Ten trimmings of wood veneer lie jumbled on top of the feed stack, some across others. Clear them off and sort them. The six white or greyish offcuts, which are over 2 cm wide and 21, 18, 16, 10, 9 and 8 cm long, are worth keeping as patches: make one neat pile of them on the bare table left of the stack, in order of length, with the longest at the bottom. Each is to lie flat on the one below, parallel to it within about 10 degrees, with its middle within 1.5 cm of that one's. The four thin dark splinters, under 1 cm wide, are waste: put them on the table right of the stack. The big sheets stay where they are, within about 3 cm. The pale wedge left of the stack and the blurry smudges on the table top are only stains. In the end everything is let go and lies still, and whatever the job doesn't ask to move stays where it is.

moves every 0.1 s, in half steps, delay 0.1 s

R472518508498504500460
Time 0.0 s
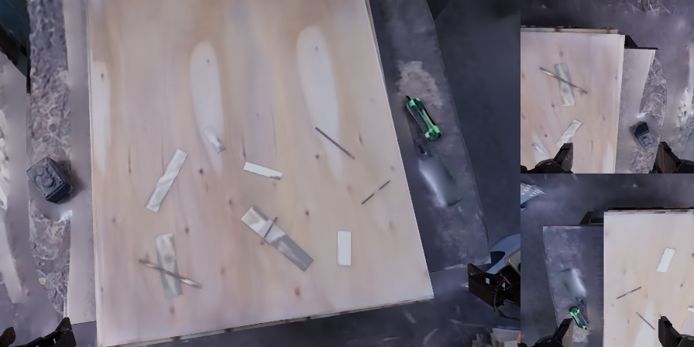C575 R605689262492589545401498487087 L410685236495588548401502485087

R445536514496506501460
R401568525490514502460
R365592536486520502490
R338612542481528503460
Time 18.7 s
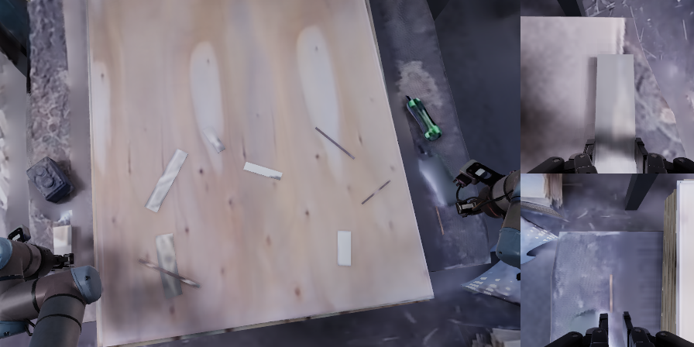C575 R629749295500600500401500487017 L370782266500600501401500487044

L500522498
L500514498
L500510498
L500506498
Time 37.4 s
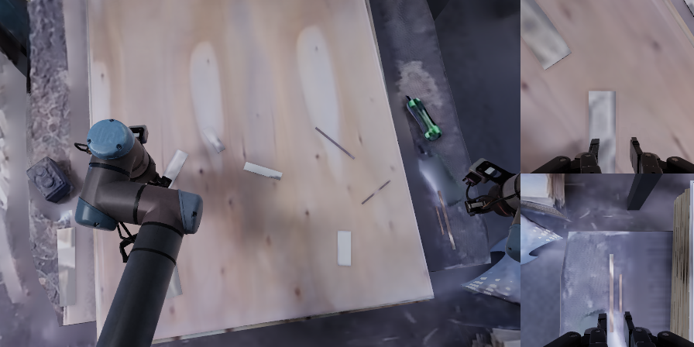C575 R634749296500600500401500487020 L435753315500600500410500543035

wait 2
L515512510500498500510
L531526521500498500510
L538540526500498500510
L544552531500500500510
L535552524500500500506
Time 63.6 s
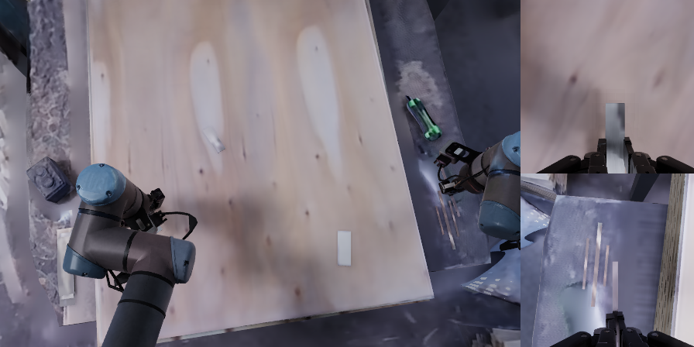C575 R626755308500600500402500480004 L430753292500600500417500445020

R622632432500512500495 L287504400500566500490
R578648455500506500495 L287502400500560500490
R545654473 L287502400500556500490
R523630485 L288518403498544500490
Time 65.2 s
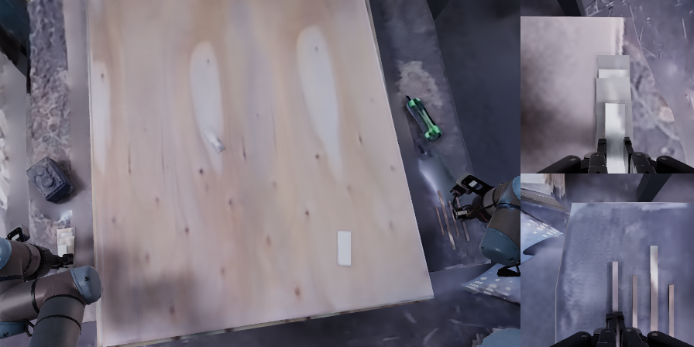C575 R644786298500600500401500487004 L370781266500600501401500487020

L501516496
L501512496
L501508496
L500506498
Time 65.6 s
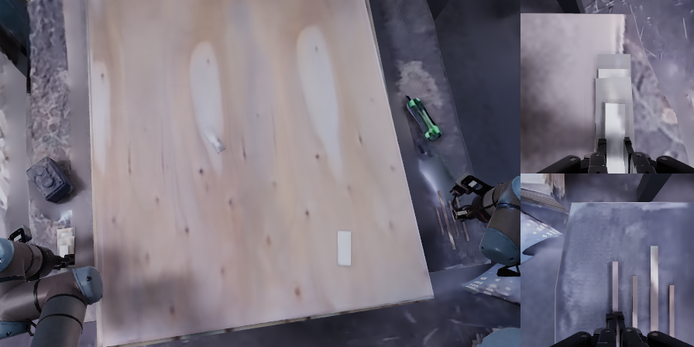C575 R644786298500600500401500487004 L370783266500600501401500487020

hold
hold
hold
hold
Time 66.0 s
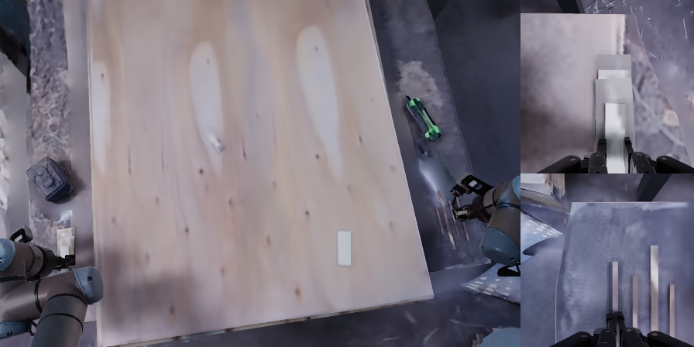C575 R644786298500600500401500487004 L370784266500600501401500487020

hold
R500500500500500500514 L500498500500500500527
R500498500500500500514 L500498500500500500527
R500462500500500500514 L500464500500500500527
R500426500500500500514 L500430500500500500527
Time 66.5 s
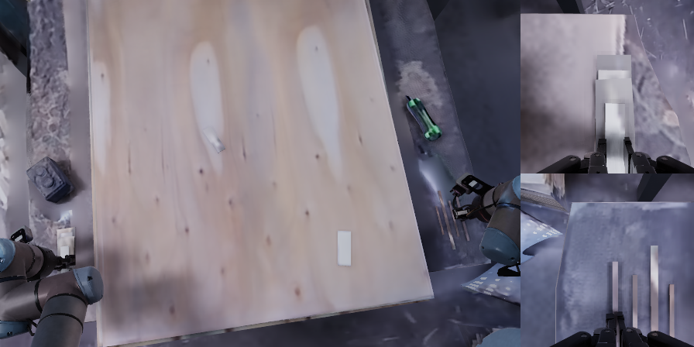C575 R644786298500600500401500487005 L370784266500600500401500487020

R500366500500500500511 L502374500500500500526
R500320500 L502330500500500500510
R500310500 L540316502500502500500
R498314500 L579314502
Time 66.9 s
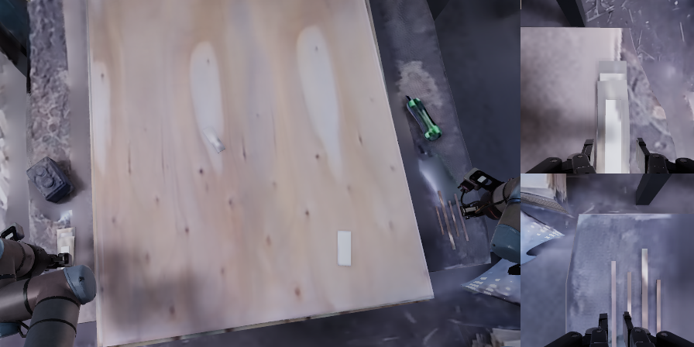C575 R645773298500600499401500487018 L370772266500600500401500487047

R498348498 L635354505500504500500
R498382498 L675394505
R498422498 L707438508500506500500
R498452500 L724468506500506500500
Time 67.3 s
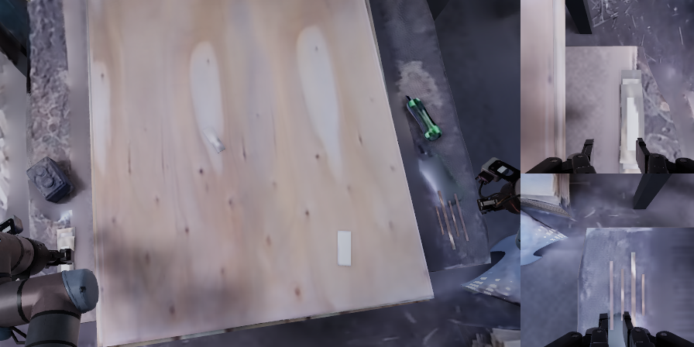C575 R644754298500600499401500487018 L384753267500600500401500488047

R500474500 L734488506500508500500
R500488500 L738498506500508500500
R500494500 L740502507500508500500
L740504507500508500500
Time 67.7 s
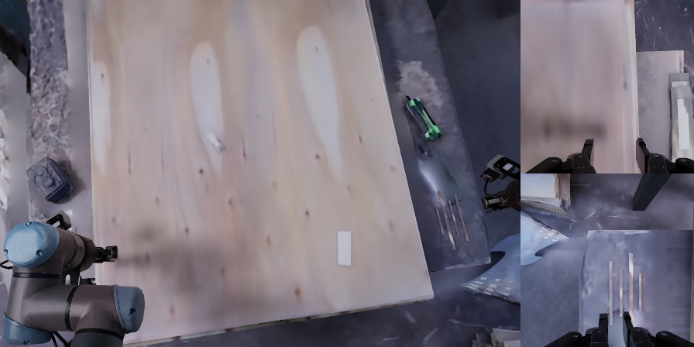C575 R644749298500600499401500487018 L411750268500600500400500491047

L742504507500508500500
L742504507500508500500
L742504507500508500500
L742504507500508500500
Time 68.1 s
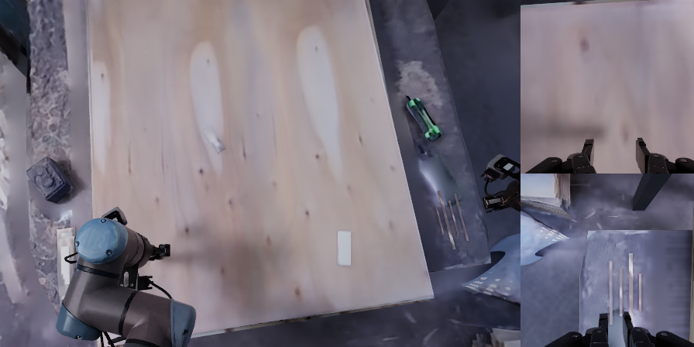C575 R644749298500600499401500487018 L439751269500600500400500494047

L742506507502508500500
L742506507500508500500
L744506507500508500500
L744506507500508500500
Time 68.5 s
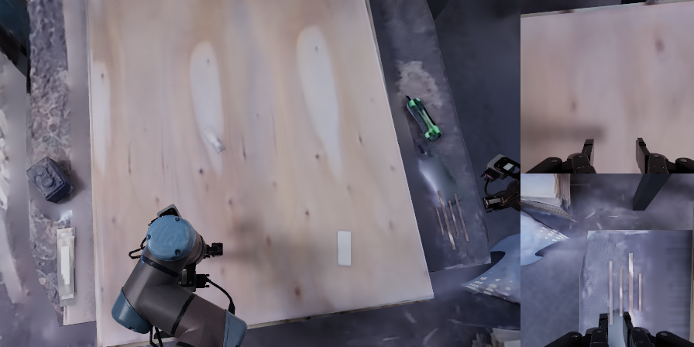C575 R644749298500600499401500487018 L468751270500600500400500498047

L744506507500508500500
L742506505500508500500
L742506505500508500500
L742506505500508500500
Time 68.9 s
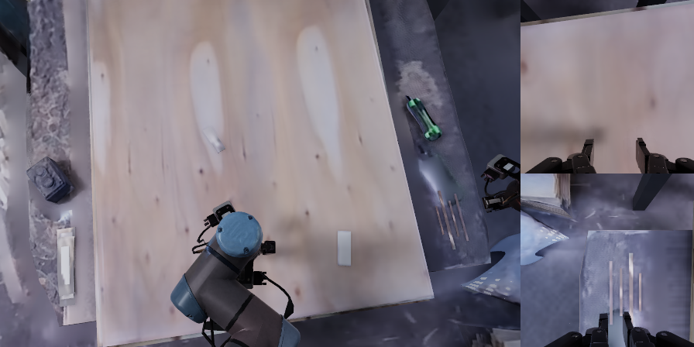C575 R644749298500600500401500487018 L497752272499600500400499501047

L742508505500508500500
L742508507500506500500
L736512506
L730518505500504500500
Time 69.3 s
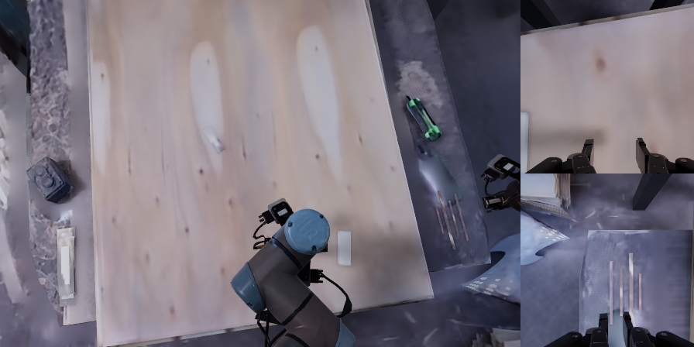C575 R644749298500600500401500487018 L526752273499600500400499504047

L692532503
L656546502
L605554500
L567556500
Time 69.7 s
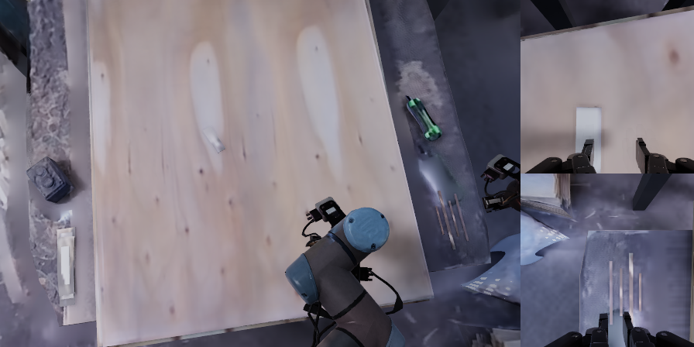C575 R644749298500600500401500487018 L549755274499600500400499506047

L538548500
L520540499
L512530500
L506522499
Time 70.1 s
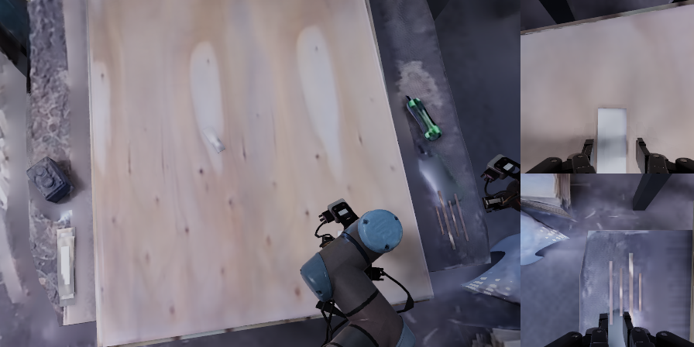C575 R644749298500600500401500487018 L555761274499600500400499506047

L502516498
L502512498
L502508498
L502506498
